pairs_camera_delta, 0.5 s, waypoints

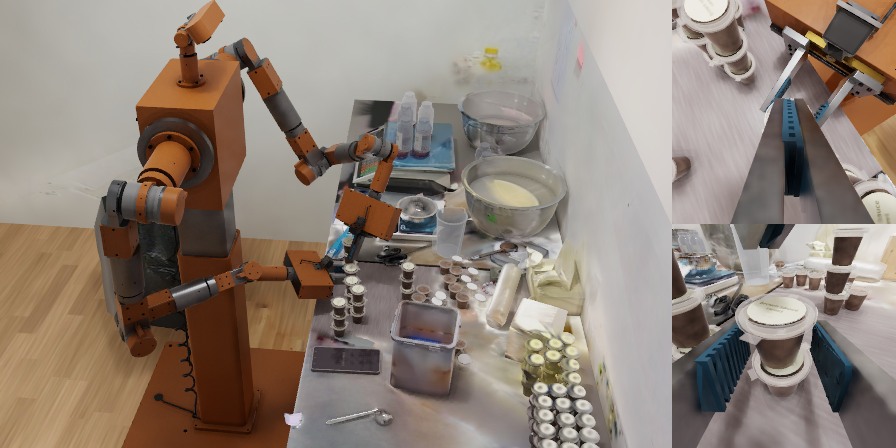R 32 135 2028, 92 4 39, 31 54 -78, 40. L 45 80 2001, -34 93 11, -80 -35 49, 0. Camera 1309, 0 -83 -56

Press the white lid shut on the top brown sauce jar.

R: position x=-19 y=-5 z=-13 grip=+16 | L: position x=+18 y=-54 z=-9 rotation rx=-0.2 ry=-0.1 rz=-0.5
